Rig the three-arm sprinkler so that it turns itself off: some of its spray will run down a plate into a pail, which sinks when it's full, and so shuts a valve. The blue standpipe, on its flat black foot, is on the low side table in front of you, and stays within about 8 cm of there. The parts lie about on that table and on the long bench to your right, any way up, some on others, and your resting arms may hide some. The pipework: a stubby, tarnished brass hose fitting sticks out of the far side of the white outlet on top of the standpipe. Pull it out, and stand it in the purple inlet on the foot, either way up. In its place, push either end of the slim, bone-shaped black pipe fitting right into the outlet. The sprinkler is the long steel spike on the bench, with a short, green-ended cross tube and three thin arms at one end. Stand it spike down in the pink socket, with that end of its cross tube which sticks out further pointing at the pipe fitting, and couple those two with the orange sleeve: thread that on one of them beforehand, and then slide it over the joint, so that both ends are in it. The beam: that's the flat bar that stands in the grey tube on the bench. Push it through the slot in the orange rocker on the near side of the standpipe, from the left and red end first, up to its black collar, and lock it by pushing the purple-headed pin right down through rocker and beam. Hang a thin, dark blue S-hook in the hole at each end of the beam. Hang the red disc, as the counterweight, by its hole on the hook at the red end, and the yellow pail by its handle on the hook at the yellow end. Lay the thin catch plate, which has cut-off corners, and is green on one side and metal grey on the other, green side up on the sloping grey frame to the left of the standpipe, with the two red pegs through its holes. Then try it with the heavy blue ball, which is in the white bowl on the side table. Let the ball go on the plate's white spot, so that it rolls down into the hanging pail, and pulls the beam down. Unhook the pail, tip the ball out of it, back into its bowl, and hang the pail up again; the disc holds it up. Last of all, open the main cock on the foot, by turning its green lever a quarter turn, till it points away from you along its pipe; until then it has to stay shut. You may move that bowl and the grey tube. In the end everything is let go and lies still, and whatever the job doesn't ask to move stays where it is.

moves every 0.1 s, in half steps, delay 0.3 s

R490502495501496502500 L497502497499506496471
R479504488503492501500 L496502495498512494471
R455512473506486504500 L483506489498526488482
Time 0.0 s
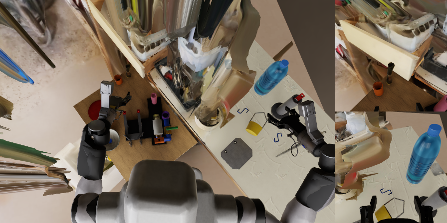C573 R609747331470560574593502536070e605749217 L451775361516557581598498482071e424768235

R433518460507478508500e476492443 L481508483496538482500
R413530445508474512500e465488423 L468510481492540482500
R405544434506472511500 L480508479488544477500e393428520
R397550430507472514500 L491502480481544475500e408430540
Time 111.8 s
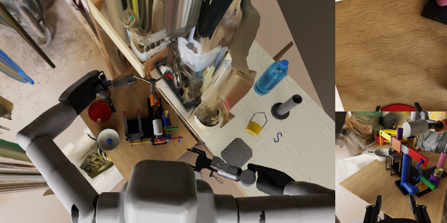C573 R522787292410526535536500593051e628709244 L434812358500600500546500411066e398710294

hold
hold
hold
hold
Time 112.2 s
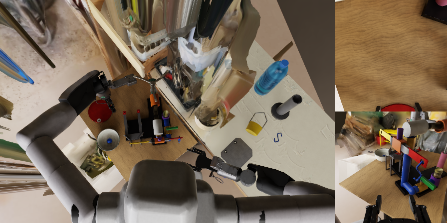C573 R522787292410526535536500593051e628709244 L434812358500600500546500411066e398710294

hold
hold
hold
hold
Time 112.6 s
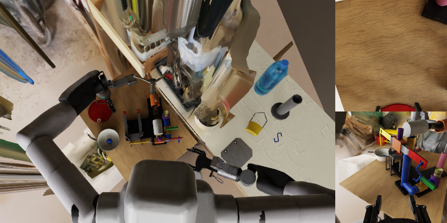C573 R522787292410526535536500593051e628709244 L434812358500600500546500411066e398710294

hold
hold
hold
hold
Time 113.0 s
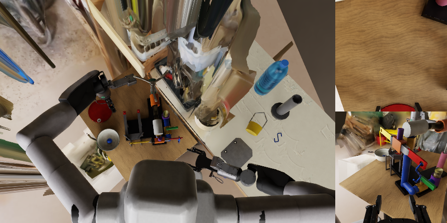C573 R522787292410526535536500593051e628709244 L434812358500600500546500411066e398710294

hold
hold
hold
hold
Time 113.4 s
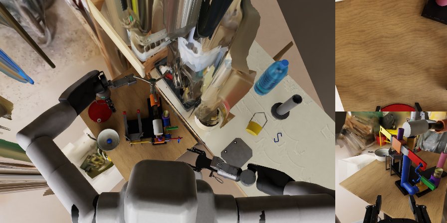C573 R522787292410526535536500593051e628709244 L434812358500600500546500411066e398710295

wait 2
L504510501
L507522502
L508524499
L504520499
L503514501
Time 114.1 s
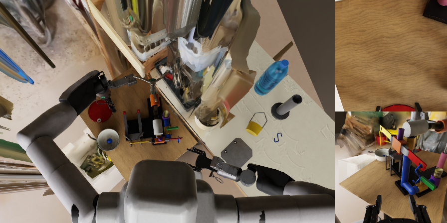C573 R522787292410526535536500593052e628709244 L434813359500600500546500411066e399710295

L502510499
L502504499
L502504499
L504504499
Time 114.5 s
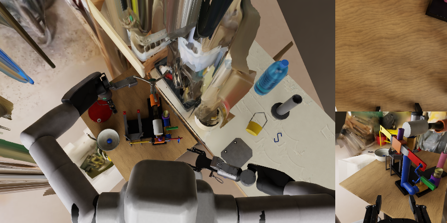C573 R522787292410526535536500593052e628709244 L435816359500600500546500411066e400712295

L503504497
L503504497
L503504497
L503504497
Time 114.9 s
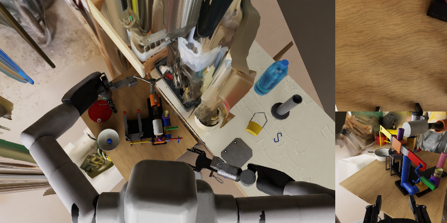C573 R522787292410526535536500593052e628709244 L435816359500600501547500412067e400712295

L503504497
L503504497
L503504497
L503504497
L503504497
L503504497
L503504497
L503506497
L503506497
L503506497
L503506497
L503506497
L503506497
L502506495
L502506495
L503506497
L503506497
L502506495
L502506495
L503506497
L502506495
L502504495
L503502497
L490502491
L478502484
L464504481499498503500
L455504482499494503500
L453502480499494503500
L453502480498494501500
L471504485
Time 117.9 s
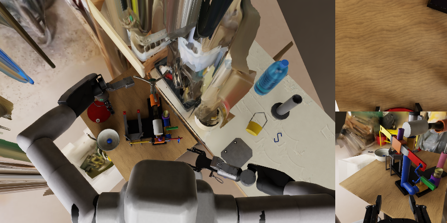C573 R522787292410526535536500593052e628709244 L431816357501600501547500412067e397712293

L475502488499496503500
L476502485
L474502486498498501500
L479502488500498500500
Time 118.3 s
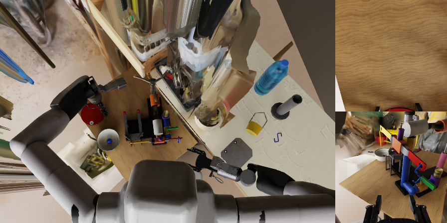C573 R522787292410526535536500593052e628709244 L423816355500600500551500414067e394711289

L487502492
L489502493
L489502491498498501500
L486502490
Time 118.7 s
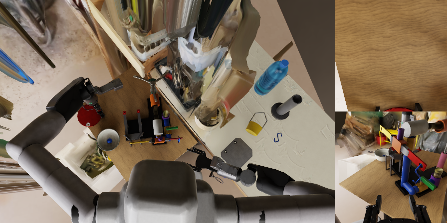C573 R522787292410526535536500593052e628709244 L419816353500600501552500415067e392710287

L486502490
L489502491
L494502494
L496502495
